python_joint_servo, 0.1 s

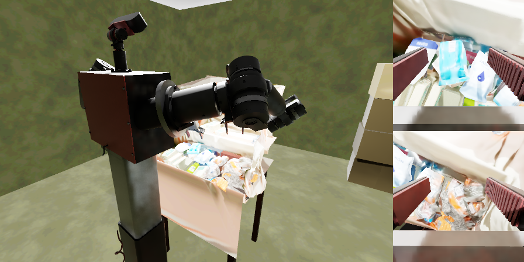R joints -34 71 74 -101 40 123 32, 492 -151 122, 28 1 -96, 40 -91 11, 79. L joints 26 95 -27 -91 -22 119 -112, 457 113 40, 57 20 -80, 34 -94 1, 84. Camera -430 -635 506, 72 60 -34, 64 -77 0
right.servo_j([-0.599, 1.245, 1.284, -1.767, 0.704, 2.151, 0.555])
right.gripper.move(0.079)
left.servo_j([0.455, 1.663, -0.478, -1.587, -0.375, 2.076, -1.961])
left.gripper.move(0.084)

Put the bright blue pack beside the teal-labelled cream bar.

right.gripper.move(0.080)
left.servo_j([0.519, 1.687, -0.415, -1.553, -0.316, 2.053, -2.045])
left.gripper.move(0.086)
